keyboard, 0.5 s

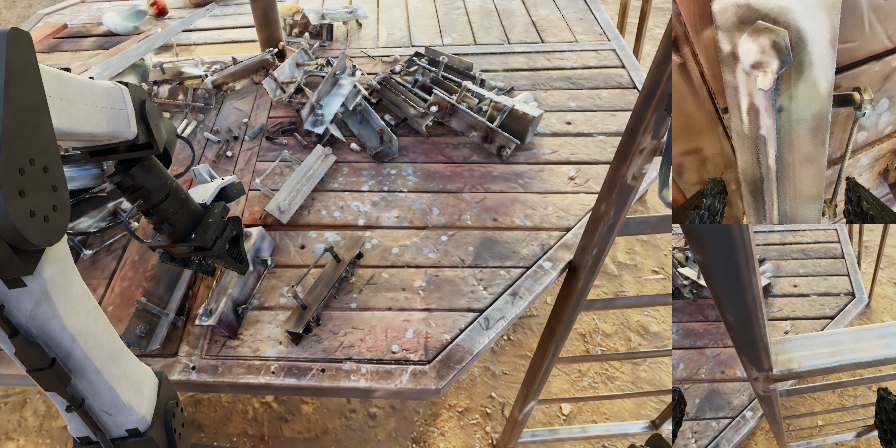R 317 255 330, 8 56 83, 99 2 -11, 94. L -187 518 376, 36 93 -9, 89 -38 -26, 59. Camera 561, -5 76 65, 100 7 0

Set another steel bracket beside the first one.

L> f1 s1
